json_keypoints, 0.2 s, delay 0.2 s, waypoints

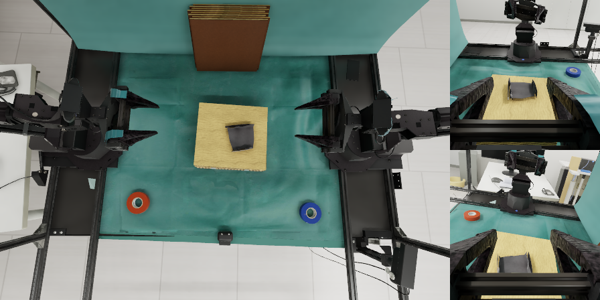R -1 -182 289, -1 100 -1, 99 1 15, 62. L 2 180 292, 1 -100 0, -100 -1 4, 62. Camera -162 16 794, 17 -2 -98, 0 -100 2
{"right": {"points": [-0.4, -301.6, 289.8, -41.8, -181.9, 282.9, 39.5, -181.3, 295.2]}, "left": {"points": [1.0, 300.4, 291.5, -39.3, 180.1, 293.2, 42.9, 180.7, 290.0]}}

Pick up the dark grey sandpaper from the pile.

{"left": {"points": [3.7, 274.0, 293.0, -33.0, 154.6, 276.3, 44.2, 156.3, 273.4]}}
